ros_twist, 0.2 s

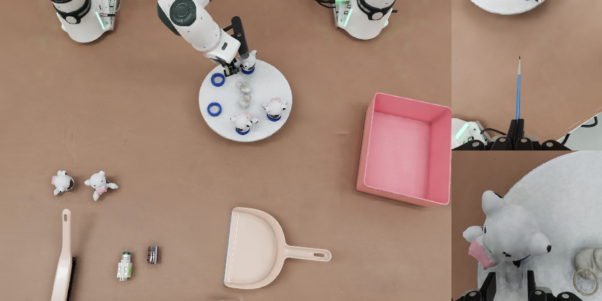R 235 36 104, -18 36 -92, 97 21 -11, 35. L -3 245 352, 11 -7 -99, -57 -82 0, 3. Camera 871 32 1047, -34 -2 -94, 0 100 -2

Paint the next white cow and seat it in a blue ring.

right_twist: {linear: {x: 0.035, y: -0.066, z: 0.160}, angular: {x: 0.00, y: 0.00, z: 0.00}}
right_gripper: {position: 0.035}
left_twist: {linear: {x: 0.001, y: 0.001, z: -0.004}, angular: {x: 0.00, y: 0.00, z: 0.00}}
left_gripper: {position: 0.000}
